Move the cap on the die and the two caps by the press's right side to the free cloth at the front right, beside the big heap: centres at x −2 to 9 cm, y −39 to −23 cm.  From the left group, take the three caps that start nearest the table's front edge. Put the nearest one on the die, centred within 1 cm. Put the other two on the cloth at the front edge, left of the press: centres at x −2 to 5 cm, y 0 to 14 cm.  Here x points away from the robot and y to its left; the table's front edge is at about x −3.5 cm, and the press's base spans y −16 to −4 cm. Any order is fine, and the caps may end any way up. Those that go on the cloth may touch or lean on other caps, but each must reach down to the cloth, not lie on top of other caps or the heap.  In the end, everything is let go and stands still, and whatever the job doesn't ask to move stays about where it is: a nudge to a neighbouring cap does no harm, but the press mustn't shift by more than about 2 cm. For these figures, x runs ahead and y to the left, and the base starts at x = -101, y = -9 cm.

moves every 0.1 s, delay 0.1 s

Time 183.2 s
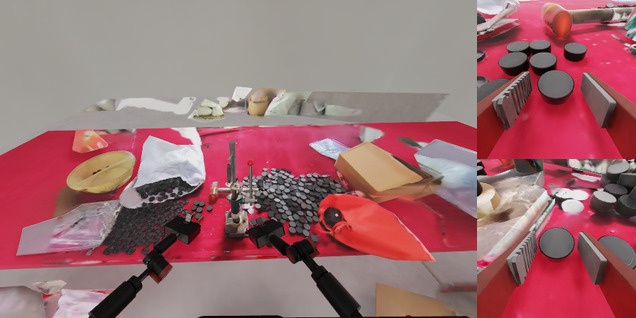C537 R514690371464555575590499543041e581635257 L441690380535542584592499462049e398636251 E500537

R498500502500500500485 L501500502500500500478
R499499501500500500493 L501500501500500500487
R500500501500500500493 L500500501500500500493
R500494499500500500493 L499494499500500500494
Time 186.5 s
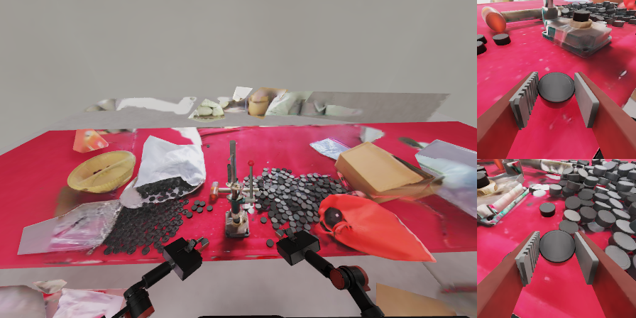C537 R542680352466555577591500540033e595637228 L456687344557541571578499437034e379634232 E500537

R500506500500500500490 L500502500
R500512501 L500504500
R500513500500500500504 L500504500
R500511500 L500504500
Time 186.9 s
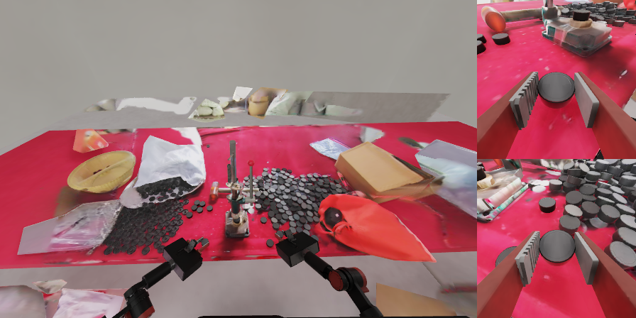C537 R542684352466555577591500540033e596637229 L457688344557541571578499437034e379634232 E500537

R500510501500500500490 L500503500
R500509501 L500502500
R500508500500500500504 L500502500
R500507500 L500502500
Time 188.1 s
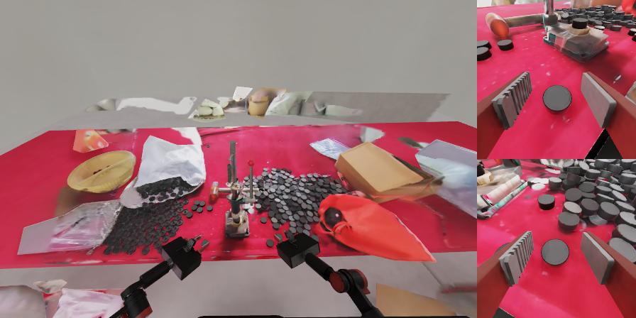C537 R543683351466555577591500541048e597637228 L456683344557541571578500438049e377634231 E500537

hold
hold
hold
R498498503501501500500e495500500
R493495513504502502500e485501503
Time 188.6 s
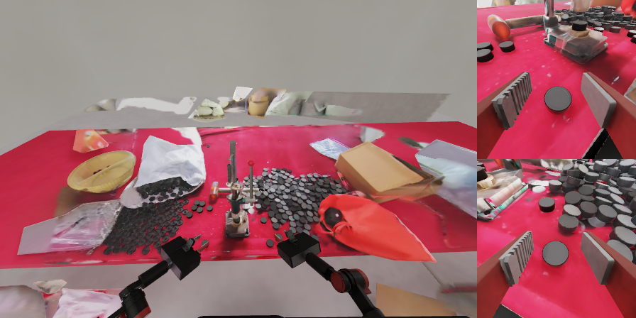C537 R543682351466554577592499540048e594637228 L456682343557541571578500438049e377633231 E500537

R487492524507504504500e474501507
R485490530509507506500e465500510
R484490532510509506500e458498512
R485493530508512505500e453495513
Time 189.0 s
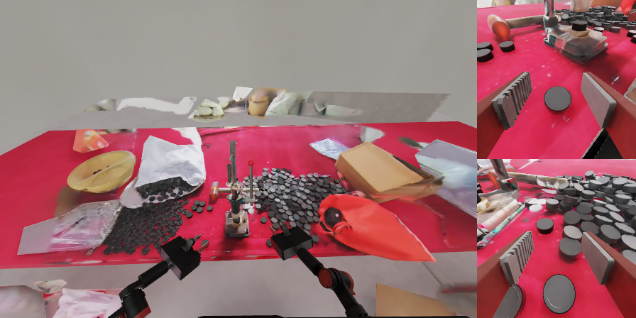C537 R537679363471541586595500532048e581636231 L456682343557541571578500438049e377633231 E500537

R485499524505514503500e451491513
R484505515502515501500e453488512
R483510506499514500500e458486511
R483513499497512501500e466487508
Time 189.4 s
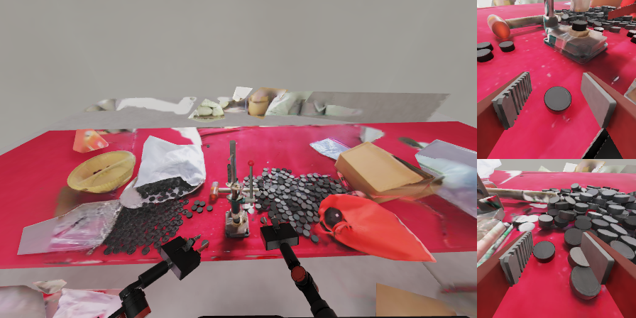C537 R531681370490538592599500510048e562632236 L455682343557541571578500438049e377633231 E500537

R485511495497507499500e474489506
R490506496497504499500e485493503
R496502499e494497502
hold
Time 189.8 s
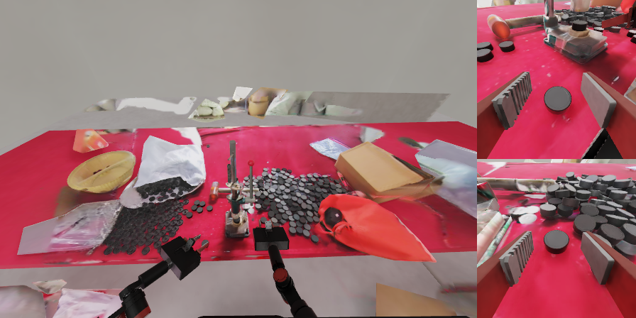C537 R527684369498541591600499503048e554629238 L455682343557541571578500438049e377633231 E500537

hold
hold
hold
L496502508499497501500e507502501
L485506531498490504500e521507509
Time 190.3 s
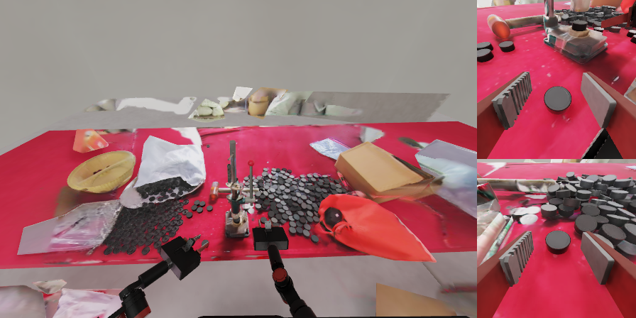C537 R527684369498541591600499503048e554629238 L454683344555542572579499439049e380634233 E500537

L472508555496481506500e538510519
L460506568494472506500e553510528
L455503567491467504500e563506535
L458500556490465502500e568498539
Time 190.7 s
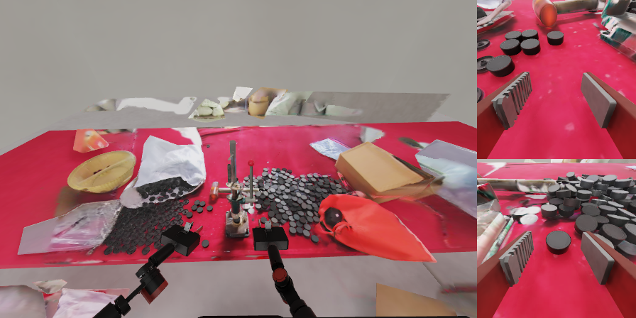C537 R527684369498541591600499503048e554629238 L437687371520554582597503474049e398636242 E500537

L467497539489465499500e566491538
L480495522490470498500e559485533
L492494509492478498500e546484525
L498495503495488499500e527489514
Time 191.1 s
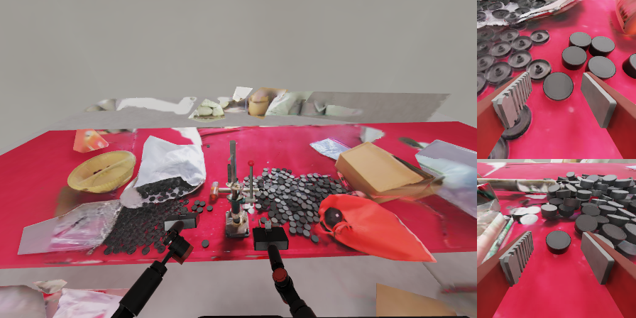C537 R527684369498541591600499503048e554629238 L427686381485566574598500519049e421633255 E500537

L500497501498496499500e510496506
hold
hold
hold
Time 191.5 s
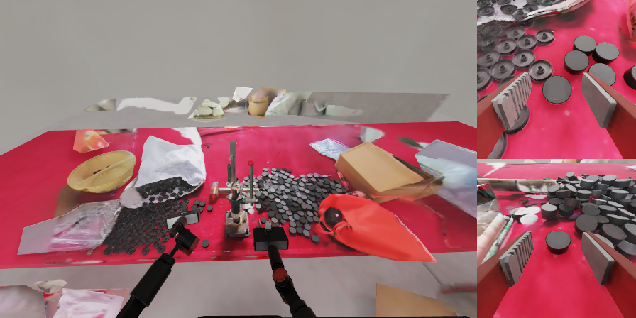C537 R527684369498541591600499503048e554629239 L427685382483568572597499523049e426631258 E500537

hold
R500505502 L500502502
R500511504 L500505502
R500512505 L499506502
R500509505 L499504502
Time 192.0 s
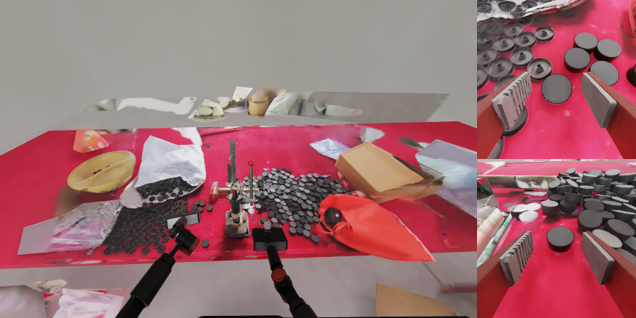C537 R527688370497541591600500503048e556629241 L427687382484568572597499523049e426631259 E500537

R500504507 L500504503
R501502509 L500505503
R501501510 L499505502
R500500509 L499504502
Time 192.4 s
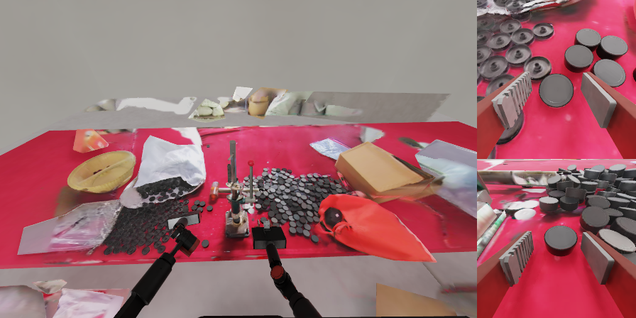C537 R527690373497541591600500503048e557630246 L427689383484568572597499523049e425631260 E500537

R500500506500500500478 L499502502500500500478
R500500503500500500478 L499502501500500500478
R500500501500500500487 L500502501500500500487
R500500501500500500493 L500501500500500500494
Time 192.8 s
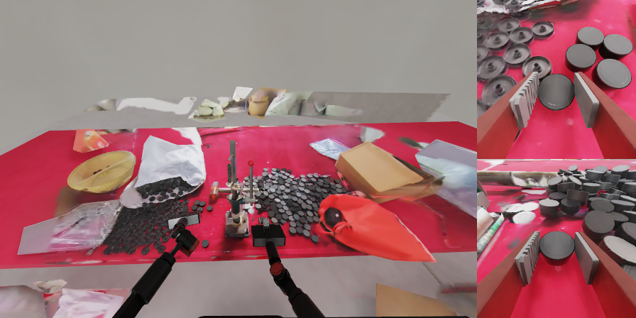C537 R526690375497541591600500503033e557630247 L427690384484567572597500523033e425631260 E500537

R500494499500500500493 L500494498500499500494
R500488497500500500493 L500489497500500500494
R500488496 L501488497500500500504
R500488496 L501487497
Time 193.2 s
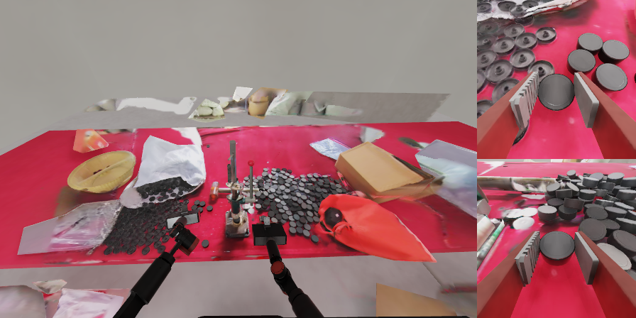C537 R527686375498541591600499503033e555629245 L426686383483567572597500524033e426631260 E500537

R500489497 L501489497
R499496498 L501495498
hold
hold
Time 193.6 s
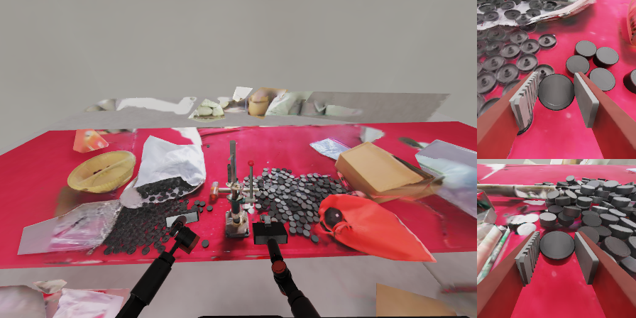C537 R527683374498541591600499503033e553628242 L426683382483568572597500524033e427631259 E500537

hold
R502500497501499500490e505503495
R507500487501495500490e513507483
R510500475501491500504e520510469
R508501466500490500500e524509462
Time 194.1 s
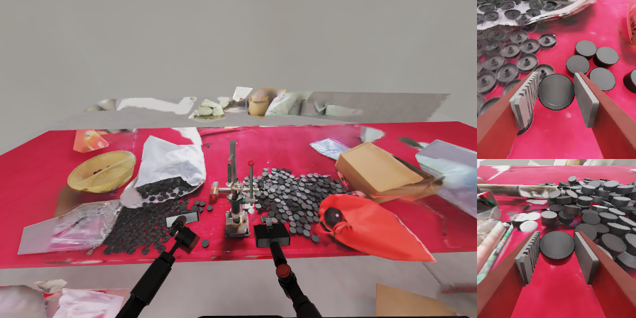C537 R529682368491539591600501510033e557630236 L426683382483568572597500524033e427631259 E500537

R504502464499490498490e522505464
R500501474499493500490e515502475
R500501488499497500504e506501490
R500501497
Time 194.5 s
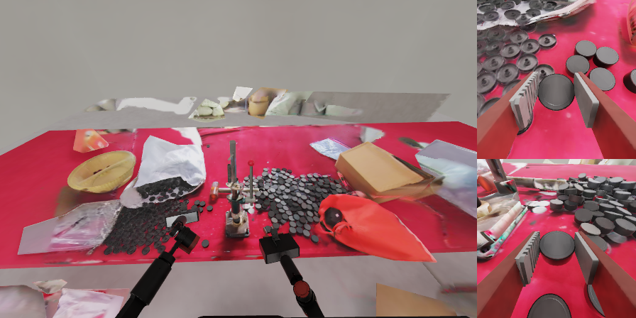C537 R530683357482541589598500520033e564632225 L427683382483568572597500524033e427631259 E500537

R500501500500500500490
hold
R500500500500500500504
hold
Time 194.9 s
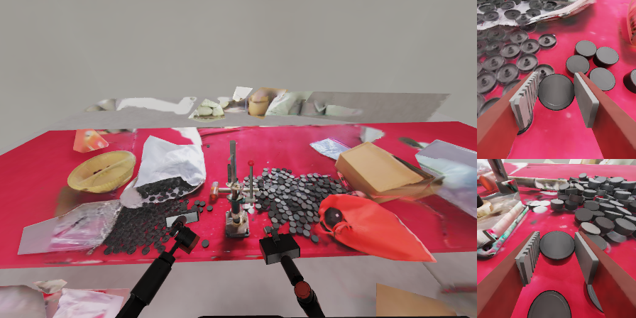C537 R530683357482541589598500520033e564632225 L427683382483568572597500524033e426631258 E500537

R500500500500500500490
L498500495501501501500e494504493
R500500500500500500504 L497501479502505503500e479512476
L502504457502509504500e463518457
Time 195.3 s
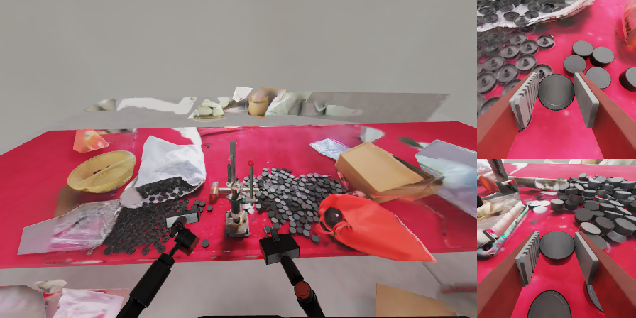C537 R530683357482541589598500520033e564632225 L427683379484566574598501520033e421633252 E500537

R500500500500500500490 L517508436501513503500e454517443
L531511422499516500500e452510439
R500500500500500500504 L534511423496515497500e458503447
L524507446496510497500e474499467
